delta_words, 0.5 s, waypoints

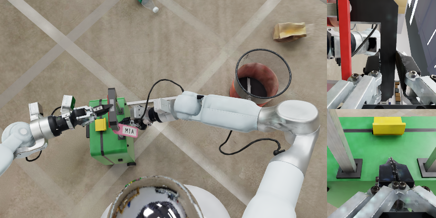R -171 1114 297, -87 49 -8, -9 0 100, 0. L -169 910 297, 94 4 34, 4 -100 2, 19. Camera 1425, 0 95 30, 100 0 0

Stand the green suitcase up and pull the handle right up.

R right 2 down 3 tipright 1 L right 3 up 3 away 2 tipaway 1 tipright 2 open 17
